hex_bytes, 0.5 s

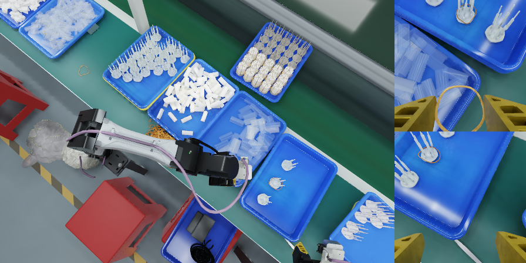R 343 784 -147, 8 74 66, 99 0 -12, 62. L 117 797 79, 62 78 -6, -7 -1 -100, 41. Camera 947, 0 96 26, 100 0 0

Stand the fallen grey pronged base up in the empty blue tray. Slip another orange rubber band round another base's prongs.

80880B7FA8038007EC56A9D79509DD7767EF8AA99D
